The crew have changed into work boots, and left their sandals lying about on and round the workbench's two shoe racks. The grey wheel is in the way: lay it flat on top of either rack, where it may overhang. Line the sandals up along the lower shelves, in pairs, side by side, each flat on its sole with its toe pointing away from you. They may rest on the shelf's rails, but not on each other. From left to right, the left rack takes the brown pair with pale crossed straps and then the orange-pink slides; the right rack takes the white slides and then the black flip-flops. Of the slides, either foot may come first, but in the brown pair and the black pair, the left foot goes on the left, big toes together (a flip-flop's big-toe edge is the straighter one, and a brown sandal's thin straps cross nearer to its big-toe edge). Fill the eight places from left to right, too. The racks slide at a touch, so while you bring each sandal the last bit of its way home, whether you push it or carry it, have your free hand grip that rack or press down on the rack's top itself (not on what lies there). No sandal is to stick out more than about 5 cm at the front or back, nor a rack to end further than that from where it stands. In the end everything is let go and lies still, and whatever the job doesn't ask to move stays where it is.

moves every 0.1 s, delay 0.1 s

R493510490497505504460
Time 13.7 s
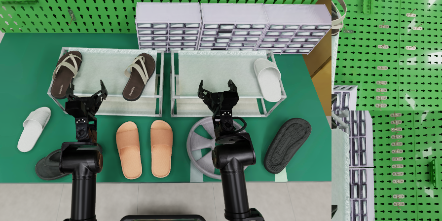C562 R550673380498497600600503502104e561688236 L428667373488483598599497512104e438690232

R486520480494510508460
R475532469489513511460e491507479
R472538464486515512468e498505481
R470540462485516509481
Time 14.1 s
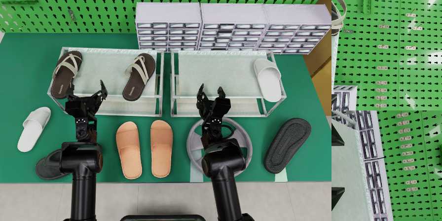C562 R545684369518513598597516480056e557690232 L428667373488483598599497512104e438690232

R470542463483516507490
R471544465481517506500e496498506
R474544468480517504500e499495517
R479542475480516501500
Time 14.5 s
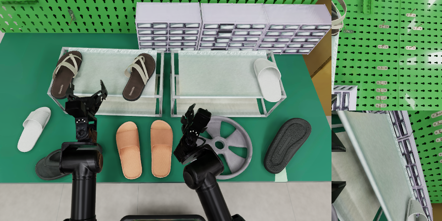C562 R536703353541541582585515450047e555689232 L428667373488483598599497512104e438690232

R483541479480516500500
R489534488485512500500e497489529
R495526496489508500500
R500513500494505499500
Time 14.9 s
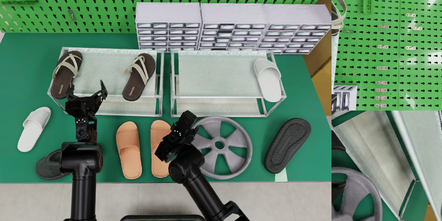C562 R532718347554558561574501433047e553687241 L428667373488483598599497512104e438690232

R499502502
R499499501
R500500500
hold
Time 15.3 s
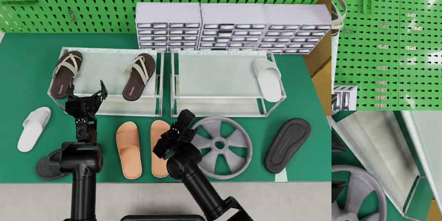C562 R532719347555559559573500432047e553685244 L428667373488483598599497512104e438690232

R507509506500501500500
R514519513500503500500
R519524517500505500500
R519524518500505499500
R516524516500503499500
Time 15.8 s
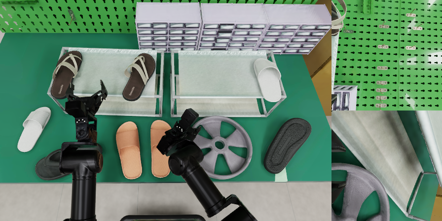C562 R538728353558559556569500428047e553683248 L428667373488483598599497512104e438690232

R513524514500502499500
R511522511
R509519509
R504511505500500499460
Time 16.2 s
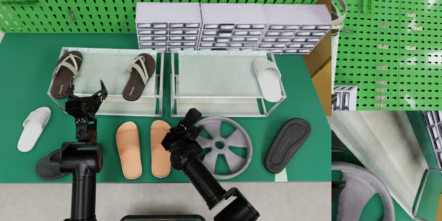C562 R543737357559559555568500426047e552680253 L428667373488483598599497512104e438690232

R501503502500500499460
R499498502501500500465
R499500501500500501482
R499500501500499500483
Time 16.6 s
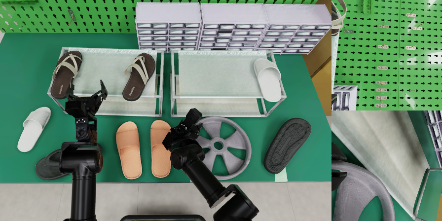C562 R543738357560559555567500426018e552679255 L428667373488483598599497512104e438690232

R499500501500499500483
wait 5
R499484500
R500468499
R504450490502498500490
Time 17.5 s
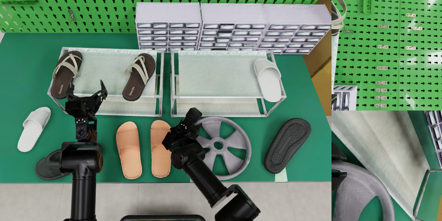C562 R542733357559559555568499427018e556680253 L428667373488483598599497512104e438690232

R506444479502496500490
R508442470502492500490
R507441466501489500490
R509441466501488500490
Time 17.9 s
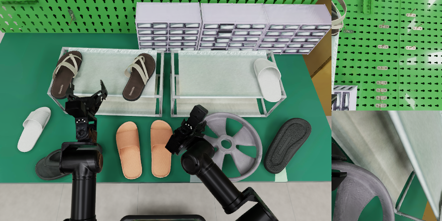C562 R543710347553558562577499436018e567684245 L428667373488483598599497512104e438690232

R508442466502488501490
R505441479503485500490
R501442491503483500490
R499447510503482499490
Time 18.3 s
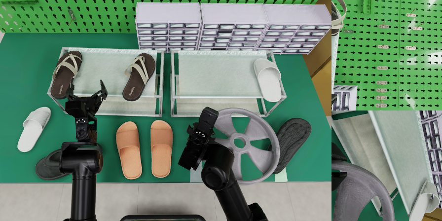C562 R543689338535558573590500457018e569686238 L428667373488483598599497512104e438690232

R495451524503483499490
R489461542501481499490
R485469554500479500490
R486476561500480500490e522457553
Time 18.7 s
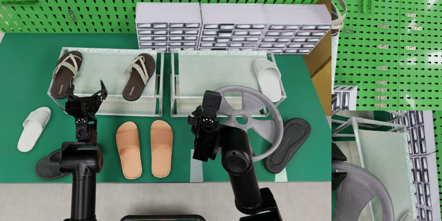C562 R535676351510559580599501487018e573678252 L428667373488483598599497512104e438690232

R486479563501481499490e522452549
R486484564502483498490
R485487565502484498490
R488495562501486498490
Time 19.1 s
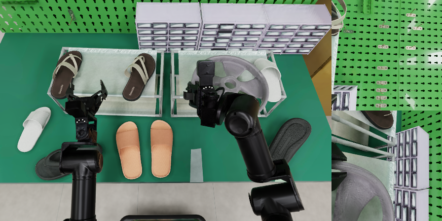C562 R526673375486559579599502516018e577662269 L428667373488483598599497512104e438690232

R492501559502488498490
R498512544502492498490
R500519531501495498490
R500523516
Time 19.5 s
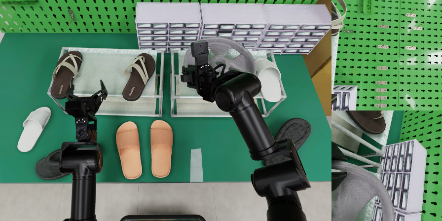C562 R523679393475559577595501530018e576650278 L428667373488483598599497512104e438690232

R501520507
R502518501
R502520499
R502511500501501500523
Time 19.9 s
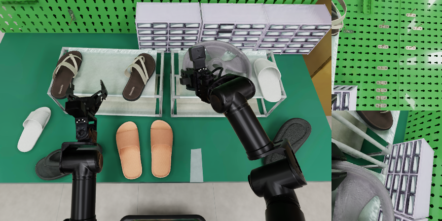C562 R522687394475559577595501531018e574650278 L428667373488483598599497512104e438690232

R503503501501502500523
R503498501501501500520
R501499501500501500506
hold
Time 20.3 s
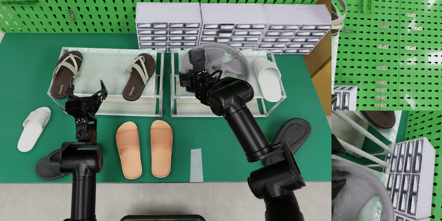C562 R523688394475558577595501530039e574652277 L428667373488483598599497512104e438690232

hold
hold
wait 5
R503486496 L483501498491502501491
R506472492 L467501495483503503491
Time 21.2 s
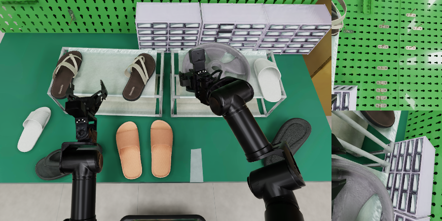C562 R523687393476559577596501529039e575652277 L427669373490489599599497510103e433689233

R501467484503499500489 L448494490479503505493e443487504
R494472477505499501489 L446495489475504505500e435478513
R483490462506498502491 L441493489472504506500
R478502454508498502500 L444494491471503504500
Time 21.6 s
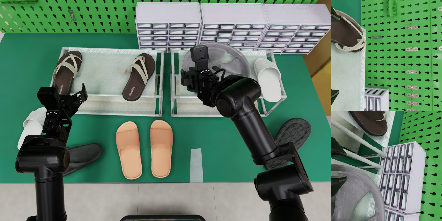C562 R521675385475554581596500529029e580656272 L407672368496527596600505502096e415682237

R471520448507498503500 L453497497477501503500
R468530446505499504500 L464502503482500501500
R467542451503501504500 L484505503490500500500
R467548457503502503500 L494498502
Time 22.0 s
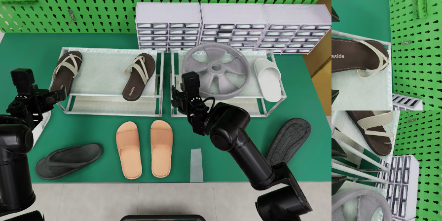C562 R511682366474544586596501528028e582670260 L393673367496552586600507500096e403671247

R469550472502502502500
R472548485502501501500
R480540500503501500500
R483535506503501500500
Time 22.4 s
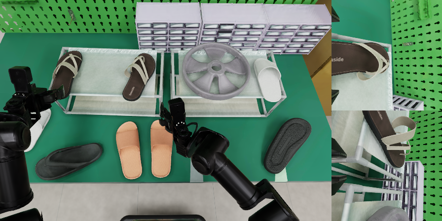C562 R502697361476539589597501525028e577678251 L393673367496551586600507500096e402670248

R491519505
R495509499
hold
hold
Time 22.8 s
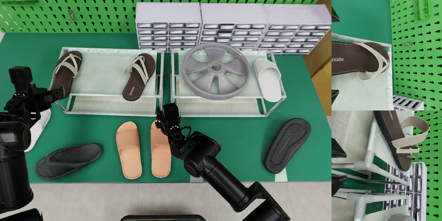C562 R499704362477537590597500525028e572679252 L393673367496552586600507500096e403670248

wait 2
R496506510 L501513510
R493510520 L501527520499499500500
R493510525 L504536523
R494508526 L503533524
R496504516500501499472 L502529521
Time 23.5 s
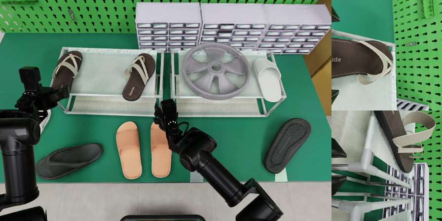C562 R496708370477537590597501525028e568678255 L393684376495552585600507501096e405670250

R499500506500501499472e501492510 L502527518
R500498501500500500482e506494507 L501514510499500499460
R501499501500499499489 L501505503499500499460
R501499501500500499489 L500498501500500500460
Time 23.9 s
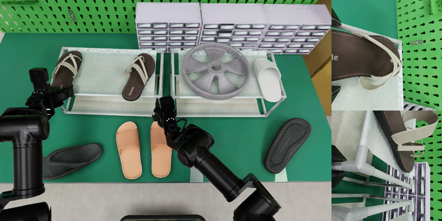C562 R496708372477538590597501524012e567676258 L393691380496553585600507501075e406669253

R501499501501500499489 L500499501500500500460
L500499501500500500460
L500499501500500500460
hold
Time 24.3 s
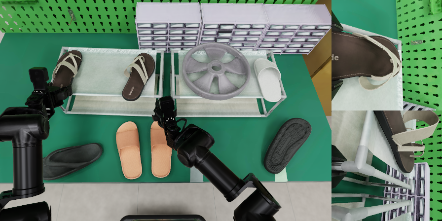C562 R496708372477537590597500525012e567676258 L393691380495553585600507501074e406669253

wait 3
L500487497500499499490
L500474494501498498490
L500470480504496496490
L500474465505494495490
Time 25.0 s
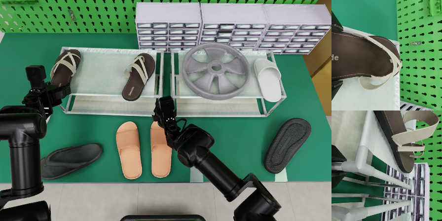C562 R495708372477537590597500525012e567676258 L393683377495552585600504504074e407671250

L498490446503494496490
L497496436502494498490
L495504431501494500490
L496507431502495500490
